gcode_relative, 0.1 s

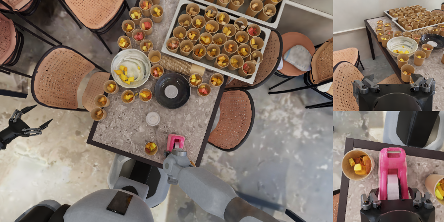R 273 -158 68, -2 0 -100, -16 99 0, 71. L 292 443 263, 74 -31 -59, -39 -92 -1, 90. Camera 424 -63 1053, 5 1 -100, 31 -95 0

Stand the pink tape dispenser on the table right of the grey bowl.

T1 G91 G1 X3.5 Y1.2 Z4.5 A0.0 B0.0 C0.0 S52.0
